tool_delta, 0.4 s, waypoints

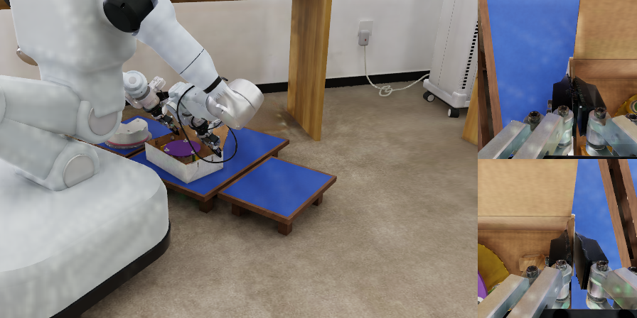R -68 797 1572, 37 87 34, 67 1 -74, 5. L -239 794 1755, 43 81 40, 68 0 -73, 5. Camera 959, 0 46 89, 100 0 0

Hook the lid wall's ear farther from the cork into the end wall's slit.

R500501500500500500521 L498499501500500500521
